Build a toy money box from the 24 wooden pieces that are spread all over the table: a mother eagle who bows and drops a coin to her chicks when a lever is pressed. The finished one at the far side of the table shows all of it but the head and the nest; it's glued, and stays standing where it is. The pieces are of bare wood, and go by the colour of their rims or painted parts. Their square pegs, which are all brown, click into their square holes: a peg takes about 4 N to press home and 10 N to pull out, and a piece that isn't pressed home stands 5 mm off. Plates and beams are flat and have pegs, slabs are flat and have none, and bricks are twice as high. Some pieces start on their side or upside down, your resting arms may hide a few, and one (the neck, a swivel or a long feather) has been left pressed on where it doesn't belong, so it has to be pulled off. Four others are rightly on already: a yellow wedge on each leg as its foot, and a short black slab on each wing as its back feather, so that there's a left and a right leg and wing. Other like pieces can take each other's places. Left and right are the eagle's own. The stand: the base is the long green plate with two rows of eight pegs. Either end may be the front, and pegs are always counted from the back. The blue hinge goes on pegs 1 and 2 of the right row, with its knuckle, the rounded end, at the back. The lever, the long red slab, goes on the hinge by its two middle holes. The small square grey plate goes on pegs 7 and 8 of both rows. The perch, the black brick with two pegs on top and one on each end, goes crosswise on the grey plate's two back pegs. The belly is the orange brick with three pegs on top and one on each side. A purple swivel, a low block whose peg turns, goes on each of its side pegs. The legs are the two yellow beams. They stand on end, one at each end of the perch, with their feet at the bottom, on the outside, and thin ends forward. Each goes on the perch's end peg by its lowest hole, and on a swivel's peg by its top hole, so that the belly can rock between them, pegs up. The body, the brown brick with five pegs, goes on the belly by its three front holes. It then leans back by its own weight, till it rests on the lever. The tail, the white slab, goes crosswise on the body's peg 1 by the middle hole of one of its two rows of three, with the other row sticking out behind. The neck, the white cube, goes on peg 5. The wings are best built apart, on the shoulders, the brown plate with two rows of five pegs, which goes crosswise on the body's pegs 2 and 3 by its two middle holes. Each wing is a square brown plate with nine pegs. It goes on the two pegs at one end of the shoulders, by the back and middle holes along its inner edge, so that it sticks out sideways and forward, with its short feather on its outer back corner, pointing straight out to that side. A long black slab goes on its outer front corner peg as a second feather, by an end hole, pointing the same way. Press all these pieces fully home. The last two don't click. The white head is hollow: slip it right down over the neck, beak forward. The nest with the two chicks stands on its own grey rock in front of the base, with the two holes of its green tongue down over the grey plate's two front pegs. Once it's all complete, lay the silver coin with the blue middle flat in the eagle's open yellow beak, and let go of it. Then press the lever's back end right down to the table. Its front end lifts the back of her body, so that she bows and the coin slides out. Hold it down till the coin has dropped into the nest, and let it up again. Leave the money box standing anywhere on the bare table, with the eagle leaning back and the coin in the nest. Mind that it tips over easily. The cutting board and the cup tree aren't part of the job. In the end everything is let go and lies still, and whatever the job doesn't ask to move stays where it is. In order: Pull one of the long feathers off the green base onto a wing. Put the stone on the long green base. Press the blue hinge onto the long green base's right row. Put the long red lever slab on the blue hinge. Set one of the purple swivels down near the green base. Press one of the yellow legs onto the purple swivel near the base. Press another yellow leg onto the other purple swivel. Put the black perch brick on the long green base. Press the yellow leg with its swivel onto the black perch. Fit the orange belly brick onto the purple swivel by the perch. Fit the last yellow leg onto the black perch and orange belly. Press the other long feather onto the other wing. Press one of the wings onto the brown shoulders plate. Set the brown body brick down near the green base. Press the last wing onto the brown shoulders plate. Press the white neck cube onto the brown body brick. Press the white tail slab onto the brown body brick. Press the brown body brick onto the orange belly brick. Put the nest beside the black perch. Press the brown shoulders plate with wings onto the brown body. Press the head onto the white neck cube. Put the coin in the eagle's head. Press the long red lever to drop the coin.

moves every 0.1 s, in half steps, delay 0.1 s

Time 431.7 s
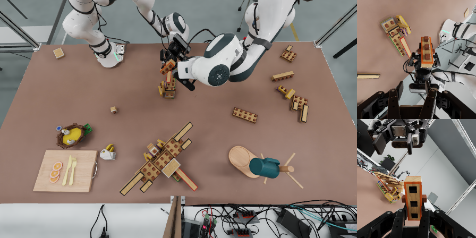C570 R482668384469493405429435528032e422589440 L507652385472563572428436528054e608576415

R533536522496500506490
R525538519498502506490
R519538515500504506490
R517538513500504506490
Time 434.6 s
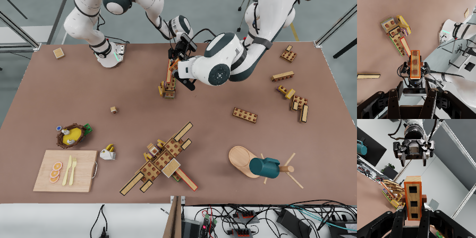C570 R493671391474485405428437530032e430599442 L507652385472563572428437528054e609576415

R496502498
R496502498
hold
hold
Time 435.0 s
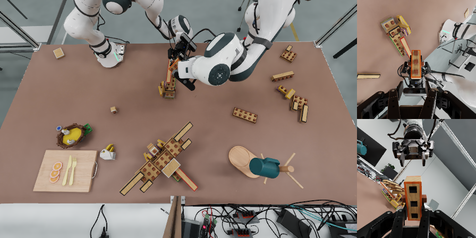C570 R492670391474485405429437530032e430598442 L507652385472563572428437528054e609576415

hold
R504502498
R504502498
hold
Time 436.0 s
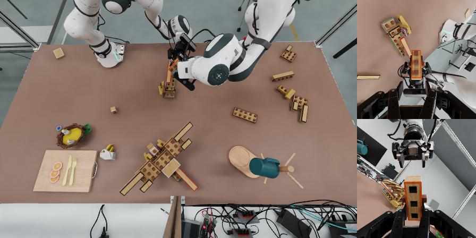C570 R492671391475485404429436529032e430598442 L506654386472564572428437528054e608576415

L480526539
L480520533
L483514527
L483512525502500500500
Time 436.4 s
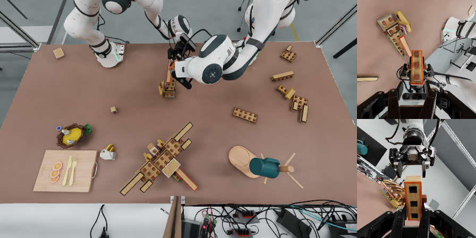C570 R492671391475485404429436529032e430598442 L504659391473564572428437529054e608575416

L485508523
L483508521
L483506521
L483506519
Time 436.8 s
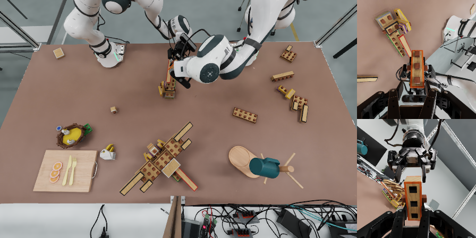C570 R492671390475485404429436529032e430598442 L503661393474564572427438529054e607575416

L483506519
L481504519
L483502515
L483498513
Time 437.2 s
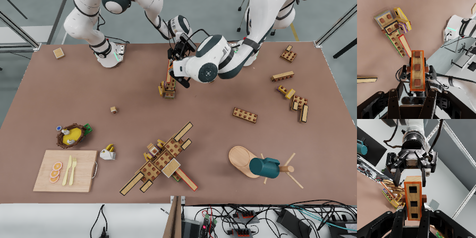C570 R492671390475485404429436529032e430598442 L503663395474564572427438529054e607575416

L485494511
L486494509
L486494509
L488494507
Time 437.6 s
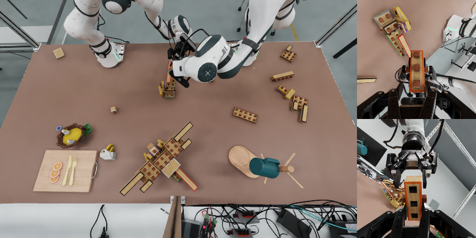C570 R492671390475485404428436529032e430598442 L502663395474564572427438529054e607575417

L492496506
hold
hold
L502500496
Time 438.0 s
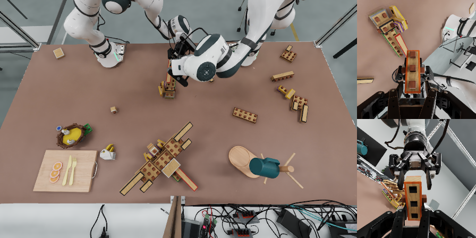C570 R492671390475485404428436529032e430598442 L500662397473563573428437528054e606575417

L502500496
hold
hold
L500498502500502500460
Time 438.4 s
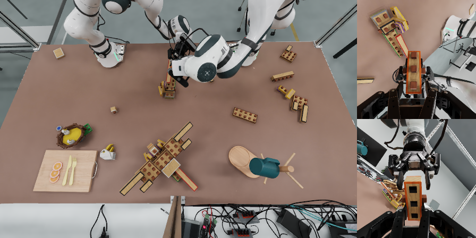C570 R492670390475485404428437529032e430598442 L501663396473563573428437528054e606575417

L500498502500502500460
L500498500500502500460
L502498500500502500465
L500498500500502500468
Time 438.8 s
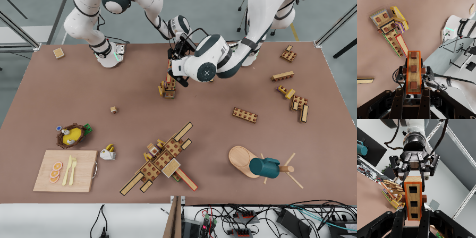C570 R492670390475485404428437529032e430598442 L501663396473563573428437528032e606575417

L500498500500502500468
L500498500500502500468
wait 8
R500502502500500500514
R500502502500500500512
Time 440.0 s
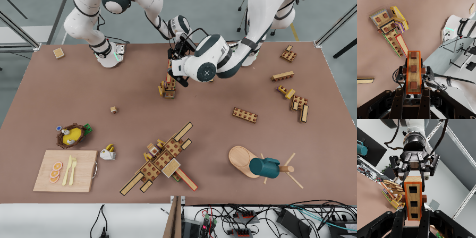C570 R492670390475485404428437529032e430598442 L501663396473563573428437528032e606575417

R500502502500500500512
R500502500500500500507
L500506494
L502510494
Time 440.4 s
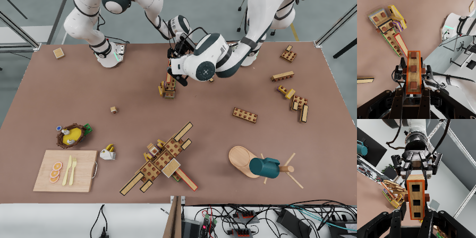C570 R492670390475485404428437529044e430598442 L500661397474563573429436529032e606575417

L502508494
L502508494
L502508494
L500506496
L500502498
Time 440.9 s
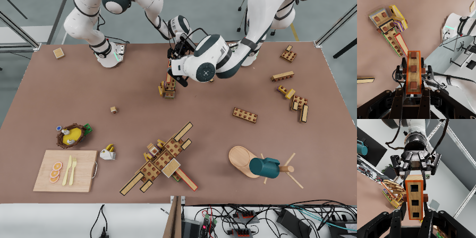C570 R492671390475485404428437529044e430598442 L501662397474563573428437529032e606576416

R502500506 L500500498
R503500510
R505502522
R508504530
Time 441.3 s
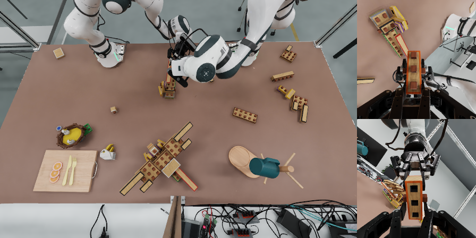C570 R492671391475485404428437529044e430598442 L501663396474563573428437529032e606576416

R510504543
R508504546
R504506544
R500506538502506500500
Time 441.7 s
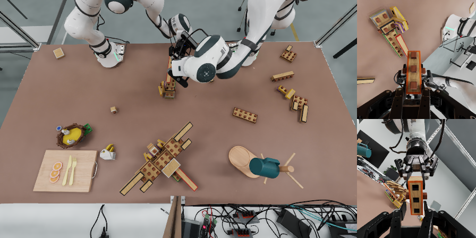C570 R495671396478484404427437527044e431599445 L501663396474563573428437529032e606576416

R496506532502508500500
R495504526502508500500
R493504526502510500500
R491504526502510500500
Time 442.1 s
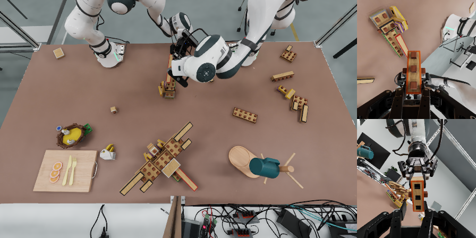C570 R497672400478484404427437527044e433601446 L501662396474563573428437529032e606576416

R491504528504510500500
R489504523504510500500
R485504519504510500500
R483504513504510500500
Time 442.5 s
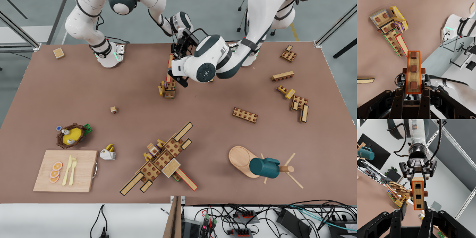C570 R498672402479484404427437527044e434602447 L501662396474563573428437529032e606576416

R482502509504510500500
R482502509504510500500
R482502509504510500500
R486502507504508500500
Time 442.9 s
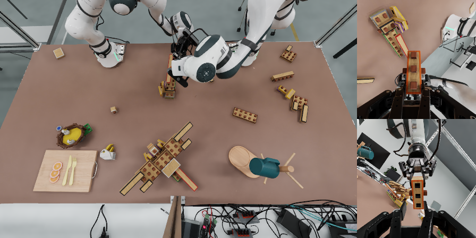C570 R497672403477484404427437528044e434603448 L501662396474563573428437529032e606576416

R492502506
R496502502
hold
hold
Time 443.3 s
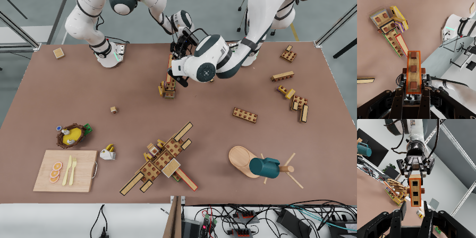C570 R496672404474486404428437529044e434603448 L501662396474563573428437529032e606576416

hold
hold
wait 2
R480494509508506506516
R457490518515512513516
